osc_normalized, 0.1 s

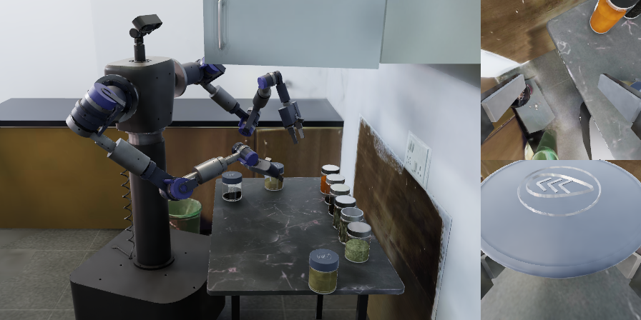R 428 271 57, 26 73 -63, 94 -34 0, 87. L 493 477 185, 38 -4 -92, -9 -100 0, 89. Camera 989 -1673 873, -33 88 -34, 94 35 0

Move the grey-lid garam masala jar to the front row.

[0.000, 0.000, 0.000, 0.000, 0.000, 0.000, -0.83, 0.000, 0.000, 0.000, 0.000, 0.000, 0.000, -1.00]
